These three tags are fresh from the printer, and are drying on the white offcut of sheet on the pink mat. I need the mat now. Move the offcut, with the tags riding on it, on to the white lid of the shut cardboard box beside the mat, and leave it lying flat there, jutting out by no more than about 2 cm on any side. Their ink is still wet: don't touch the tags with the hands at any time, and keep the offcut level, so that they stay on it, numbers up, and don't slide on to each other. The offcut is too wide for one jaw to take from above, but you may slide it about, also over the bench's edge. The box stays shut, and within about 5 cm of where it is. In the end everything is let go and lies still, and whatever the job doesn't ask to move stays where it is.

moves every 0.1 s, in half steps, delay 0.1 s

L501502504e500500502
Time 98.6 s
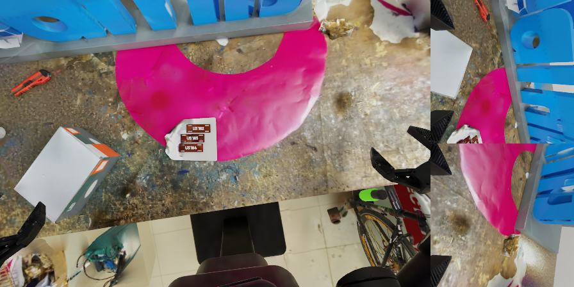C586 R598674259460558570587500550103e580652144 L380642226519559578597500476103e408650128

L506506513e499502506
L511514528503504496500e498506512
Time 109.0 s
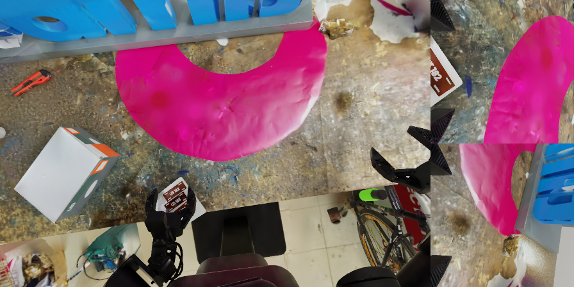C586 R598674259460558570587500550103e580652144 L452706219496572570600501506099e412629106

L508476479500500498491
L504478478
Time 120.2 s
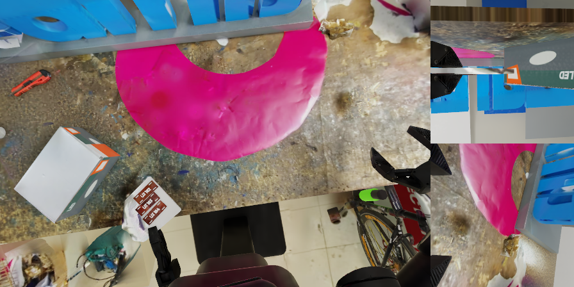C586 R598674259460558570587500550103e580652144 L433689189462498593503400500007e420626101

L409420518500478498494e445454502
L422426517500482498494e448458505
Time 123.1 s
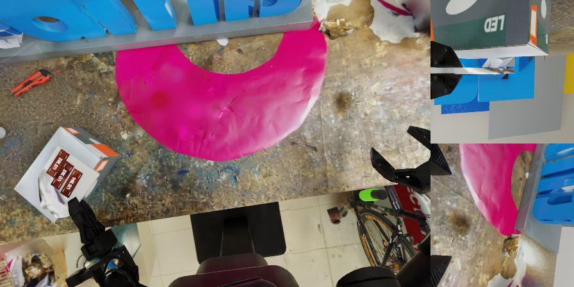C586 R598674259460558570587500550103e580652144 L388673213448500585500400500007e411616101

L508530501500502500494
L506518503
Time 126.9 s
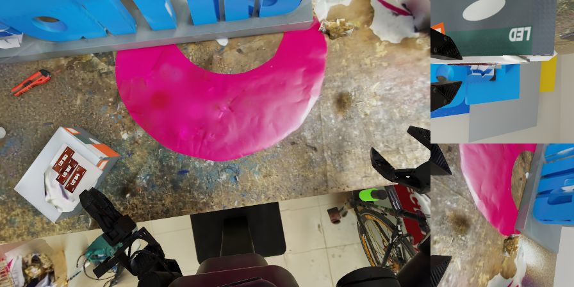C586 R598674259460558570587500550103e580652144 L395675218432500574500400500030e425638106

L491500506
L491500506
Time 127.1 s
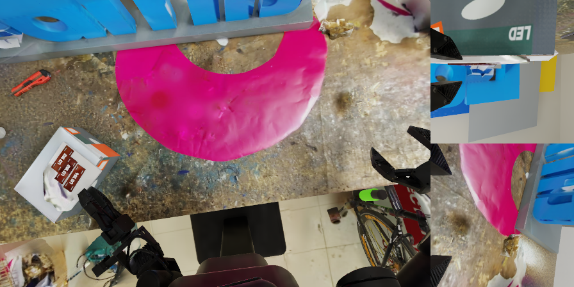C586 R598674259460558570587500550103e580652144 L395675219432500574500400500030e425638107

L493500507
L493500507
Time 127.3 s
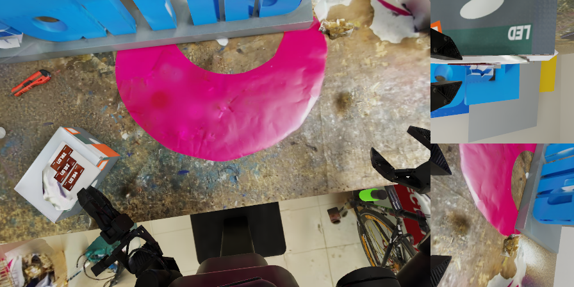C586 R598674259460558570587500550103e580652144 L394675219432500574500400500030e424638107

L493500505
L493500505
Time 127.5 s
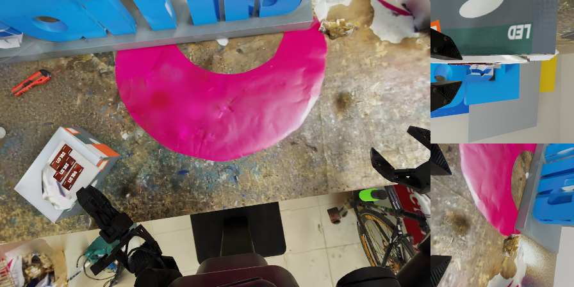C586 R598674259460558570587500550103e580652144 L393675220432500574500400499030e424638107

L495500505
L495500505
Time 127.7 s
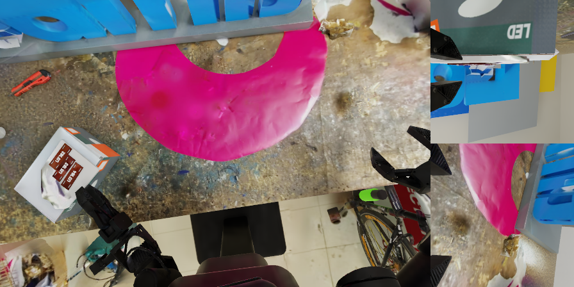C586 R598674259460558570587500550103e580652144 L393675220432500574500400500030e424639108

L493500503
L493500503
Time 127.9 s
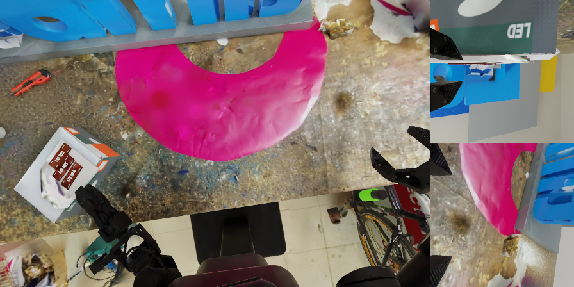C586 R598674259460558570587500550103e580652144 L392675221432500574500400499030e424639108

L495500503
L495500505
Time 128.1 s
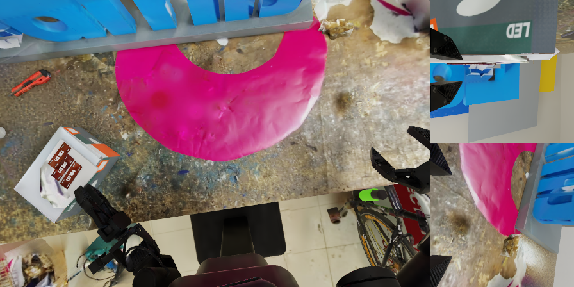C586 R598674259460558570587500550103e580652144 L392675221432500574500400500030e423639108

L493500505
L493500505
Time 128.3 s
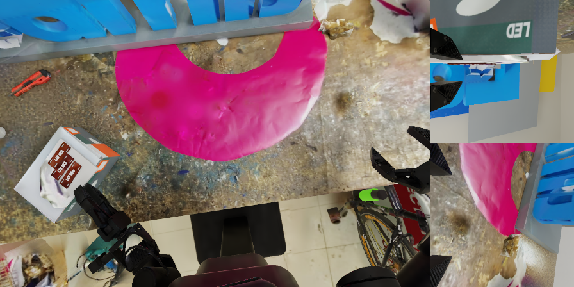C586 R598674259460558570587500550103e580652144 L391675221432500574500400500030e423639108

L495500505
L497500504
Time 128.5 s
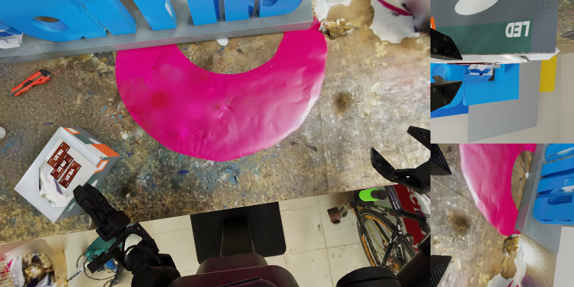C586 R598674259460558570587500550103e580652144 L391675221432500574500400500030e423639108

hold
hold
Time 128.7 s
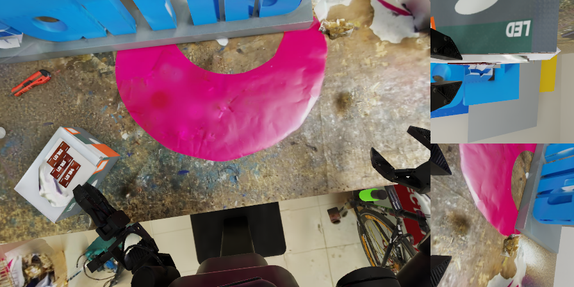C586 R598674259460558570587500550103e580652144 L391675222432500574500400499030e423639108

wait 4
L512494480e506486487
L538474438e518448458
L558460405e527414438
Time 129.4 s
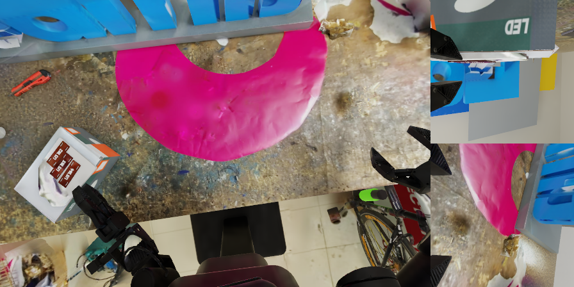C586 R598674259460558570587500550103e580652144 L392672219432498574501400498030e423636106

L548470413494498497500e526418448
L523490453494498497500e513456474
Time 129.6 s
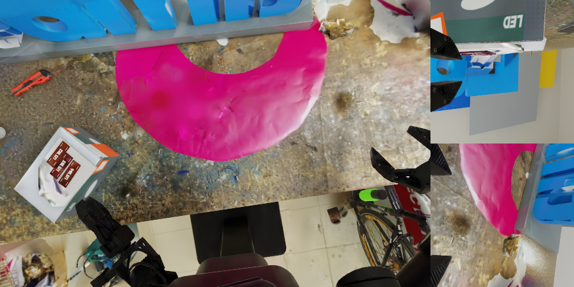C586 R598674259460558570587500550103e580652144 L398668211433498574501400498030e425629101

L505498485
hold
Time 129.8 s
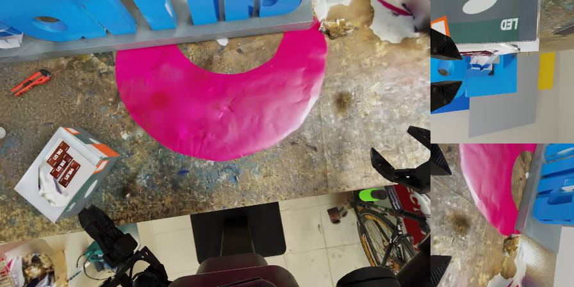C586 R598674259460558570587500550103e580652144 L399667207432499573500400500030e426625099

hold
hold
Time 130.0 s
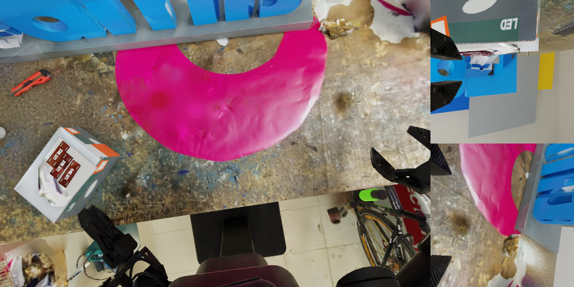C586 R598674259460558570587500550103e580652144 L399667207432500573500400500030e426625099

hold
hold
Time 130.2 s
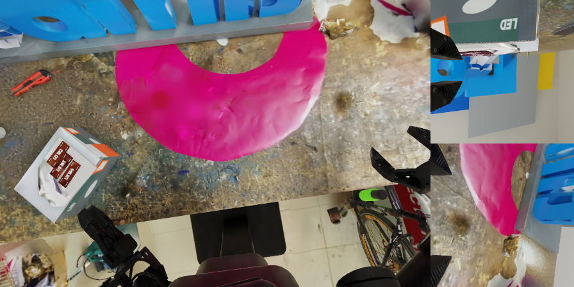C586 R598674259460558570587500550103e580652144 L399667207432500573500400500030e427625099

hold
hold
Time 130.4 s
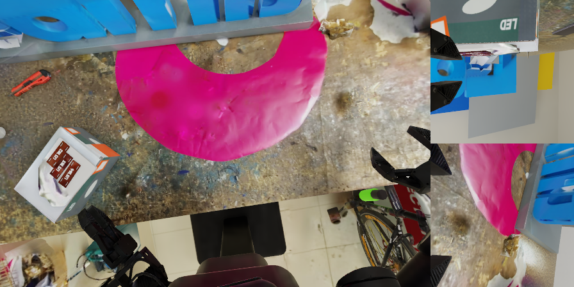C586 R598674259460558570587500550103e580652144 L399667207432500573500400500030e427625099

hold
hold
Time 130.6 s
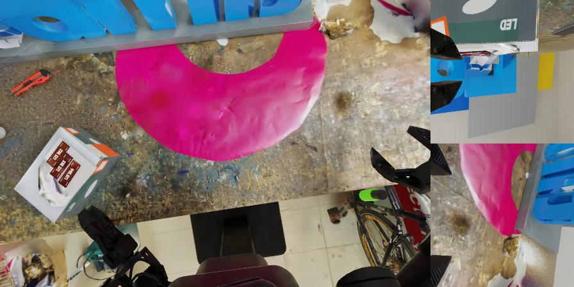C586 R598674259460558570587500550103e580652144 L399667207432500573500400500030e427625099

hold
hold
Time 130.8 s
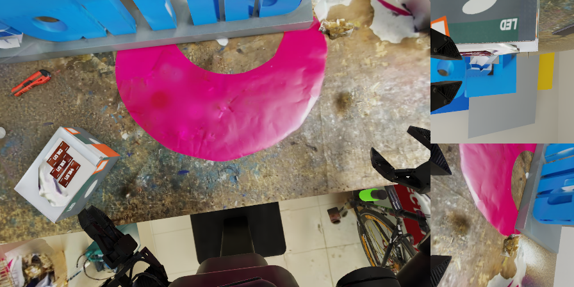C586 R598674259460558570587500550103e580652144 L399667207432500573500400500030e427625099

hold
hold
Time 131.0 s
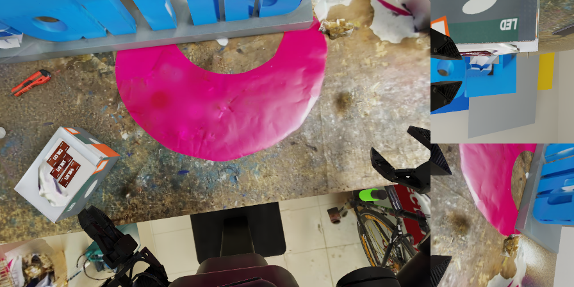C586 R598674259460558570587500550103e580652144 L399667207432500573500400500030e427625099

done
